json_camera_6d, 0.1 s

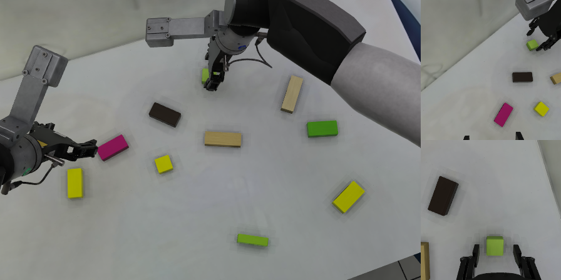R -1 -136 1017, -23 24 94, 5 -96 26, 51. L -233 -6 867, 19 -16 97, 91 39 -11, 70. Camera 980, 0 -27 -96
{"right": {"position": [-0.001, -0.136, 1.017], "rotation": [-0.972, -0.110, -0.205, 0.054, -0.964, 0.262], "gripper": 0.051}, "left": {"position": [-0.233, -0.006, 0.867], "rotation": [0.361, -0.906, -0.220, 0.913, 0.391, -0.115], "gripper": 0.070}}

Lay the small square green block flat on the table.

{"right": {"position": [-0.001, -0.133, 1.025], "rotation": [-0.973, -0.111, -0.204, 0.054, -0.963, 0.264], "gripper": 0.050}, "left": {"position": [-0.233, -0.006, 0.867], "rotation": [0.360, -0.907, -0.220, 0.913, 0.391, -0.114], "gripper": 0.070}}
